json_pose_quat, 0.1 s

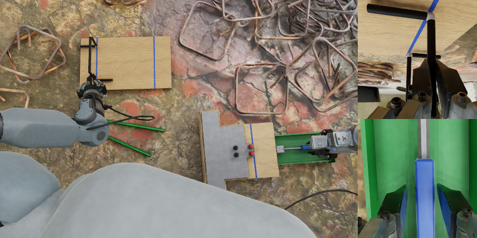R 354 -368 35, -10 23 -97, 93 38 0, 29. L 357 414 73, 64 40 -65, -53 85 1, 8. Camera 108 20 1174, 18 6 -98, 31 -95 0
{"right": {"position": [0.354, -0.368, 0.035], "rotation": [0.105, -0.555, -0.822, -0.068], "gripper": 0.029}, "left": {"position": [0.357, 0.414, 0.073], "rotation": [0.401, -0.247, 0.874, 0.118], "gripper": 0.008}}

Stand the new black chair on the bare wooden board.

{"right": {"position": [0.358, -0.375, 0.065], "rotation": [0.100, -0.555, -0.823, -0.067], "gripper": 0.003}, "left": {"position": [0.356, 0.413, 0.071], "rotation": [0.401, -0.245, 0.875, 0.117], "gripper": 0.000}}
